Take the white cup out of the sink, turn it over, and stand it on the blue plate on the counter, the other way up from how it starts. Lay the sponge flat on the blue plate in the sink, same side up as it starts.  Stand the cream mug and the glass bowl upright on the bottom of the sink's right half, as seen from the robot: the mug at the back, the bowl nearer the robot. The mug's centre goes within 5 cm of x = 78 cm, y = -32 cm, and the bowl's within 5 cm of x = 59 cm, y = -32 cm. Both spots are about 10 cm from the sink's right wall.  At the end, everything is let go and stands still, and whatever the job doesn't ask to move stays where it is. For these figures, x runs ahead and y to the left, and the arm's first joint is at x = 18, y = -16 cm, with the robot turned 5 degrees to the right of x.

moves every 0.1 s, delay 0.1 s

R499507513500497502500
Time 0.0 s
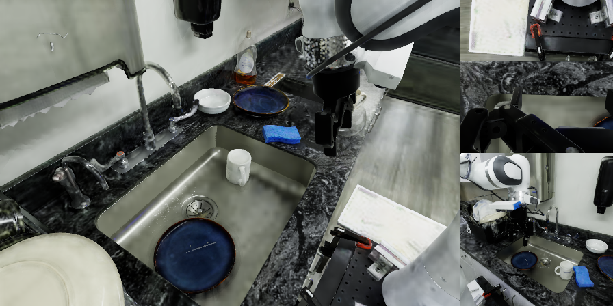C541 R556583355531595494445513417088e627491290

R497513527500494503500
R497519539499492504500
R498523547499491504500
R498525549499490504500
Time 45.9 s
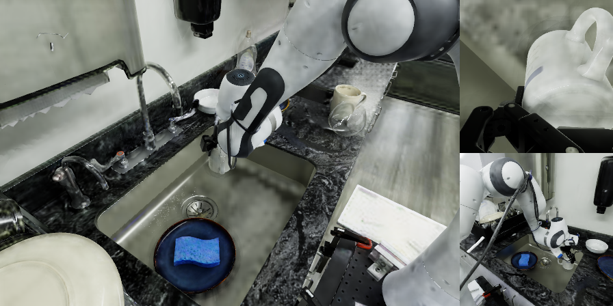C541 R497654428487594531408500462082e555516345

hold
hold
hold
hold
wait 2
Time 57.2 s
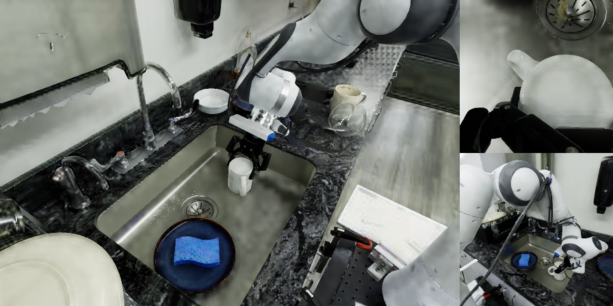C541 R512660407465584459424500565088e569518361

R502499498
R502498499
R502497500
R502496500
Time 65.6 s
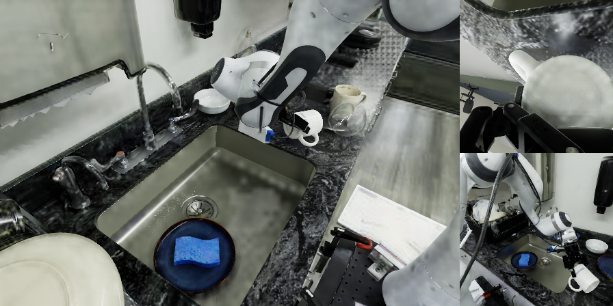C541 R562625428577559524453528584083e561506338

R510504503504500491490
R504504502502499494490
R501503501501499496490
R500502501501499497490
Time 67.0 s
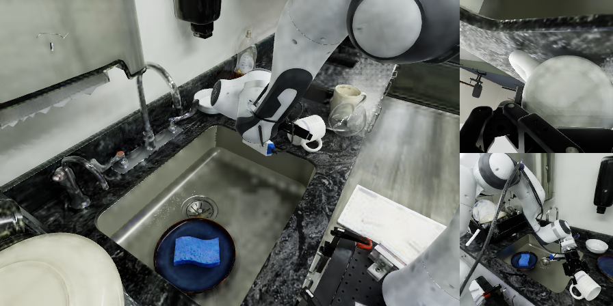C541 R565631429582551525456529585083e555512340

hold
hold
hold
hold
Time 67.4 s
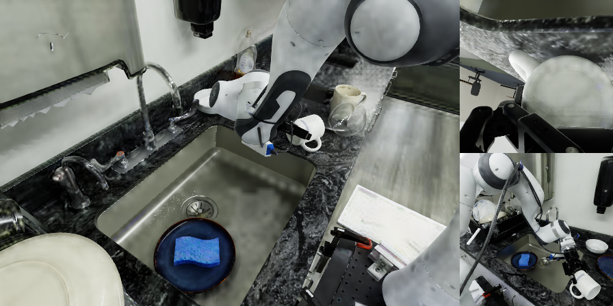C541 R565631429583550526456528585083e554513339

hold
hold
hold
hold
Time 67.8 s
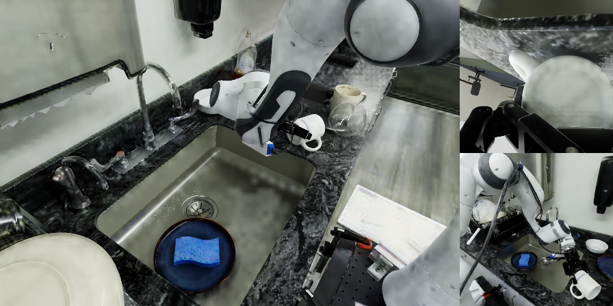C541 R565631429583550526456529585083e554513339

R500500498
R501500498
R501500498
R501500498
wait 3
R501500499500500500514
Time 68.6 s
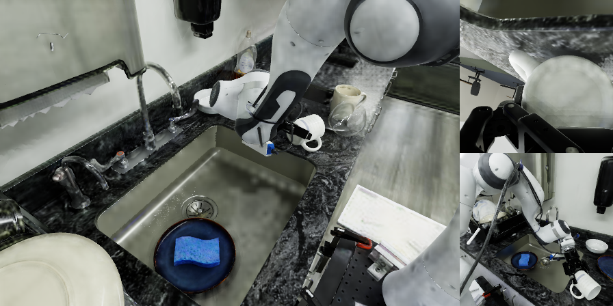C541 R565631429583550526456529585083e554513339

R501500499500500500505
R501500499500500500505
hold
hold
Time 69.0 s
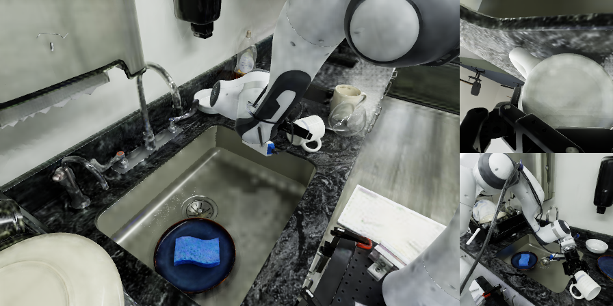C541 R565631429583550526456529585088e554513339

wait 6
R496486503497501505500
R494472507495503510500
R495465509492506516500
R499461512489508521500
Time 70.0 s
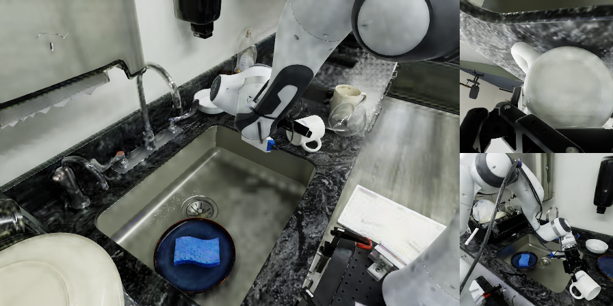C541 R564628429581554524455530584088e557510339

R504471512488509524500
R507483511487509525500
R508495510487509525500
R507502508487509524500
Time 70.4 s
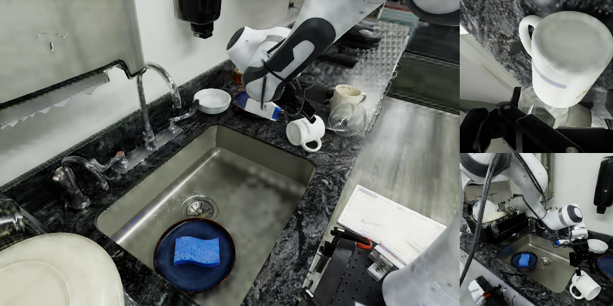C541 R565618432567573510455530584088e569502339

R505505507488508524500
R504505508488508524500
R503504509488508524500
R503503510488509524500
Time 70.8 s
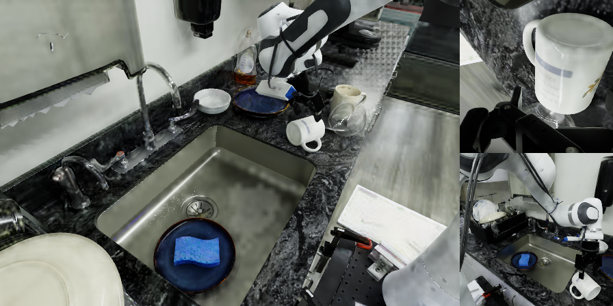C541 R568619432547588493455530584088e576499342

R504502511489509524500
R504502511488509524500
R504501510488508523500
R505501509487508523500
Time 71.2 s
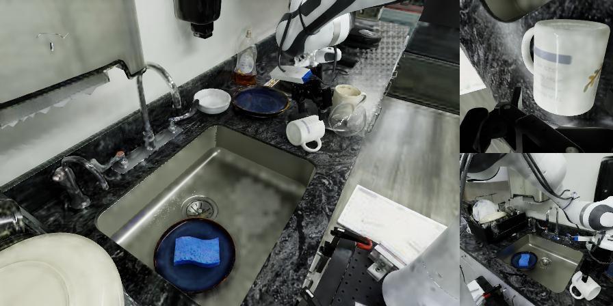C541 R570619433521595479455528585088e582499345

R504502510486508523500
R504503511486509522500
R505506513486508522500
R505508513486508521500
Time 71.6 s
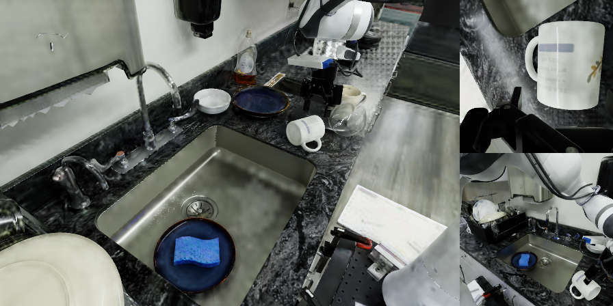C541 R572618433495594467455527585088e587500350

R503509513488506515500
R502509513488505515500
R501508513488506517500
R500508512490505514500
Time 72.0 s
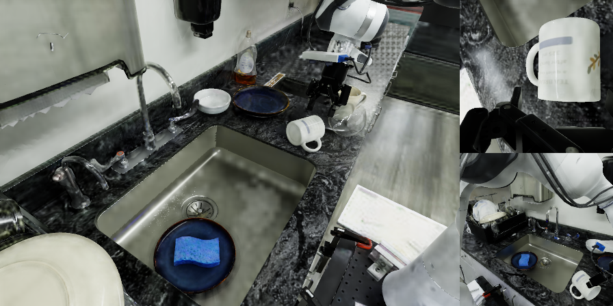C541 R574617434475588459455527585088e591504356

R502508512493503509500
R501508510495502504500
R497506508496501501500
R496506507497500500500
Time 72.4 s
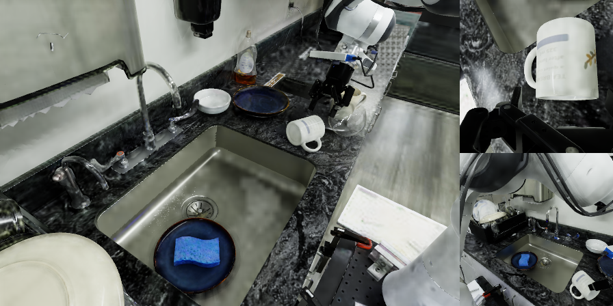C541 R575618436465583456455527585088e593507361

R497506507497501500500
R499506507497501500500
R501505506
R502503504
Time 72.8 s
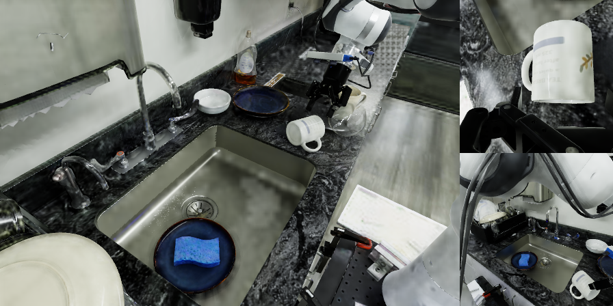C541 R574619437465581454454528584088e592509362

R501500502
R500498500
R499497499
R499497498
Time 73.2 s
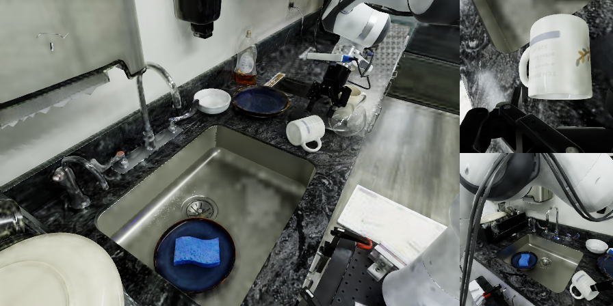C541 R575620438465581453455530584088e593511364

R499498498
R500498498
R500498498
R500498498
R500498498
R500498498
R500499498
R500499497
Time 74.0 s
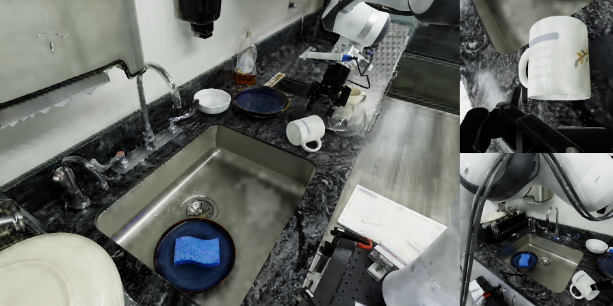C541 R574620438465581453455530584088e593511364

R500500497
R500501497
R500501497
R500501498
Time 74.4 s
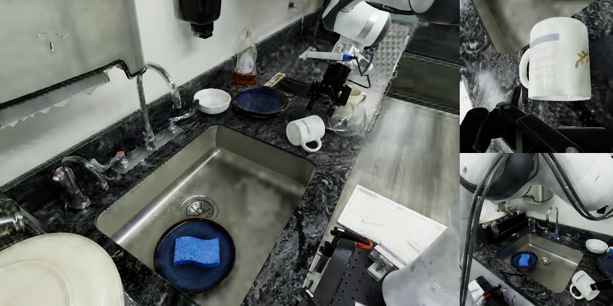C541 R574619438465581453455530584088e593510364

hold
hold
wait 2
R497509498
R495517496
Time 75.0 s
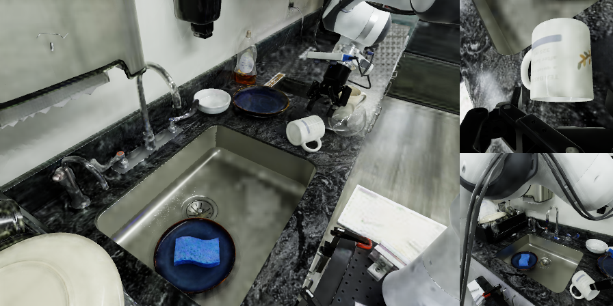C541 R574619437465581453455530584088e593510364

R493522494
R492525493
R494519496
R494517497
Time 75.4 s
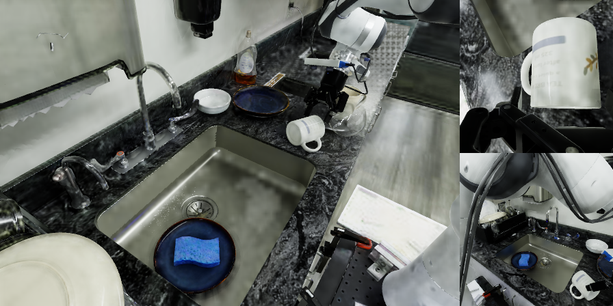C541 R572624434465581452455531584088e592510363

R495516499
R495515499
R496513501
R496512501
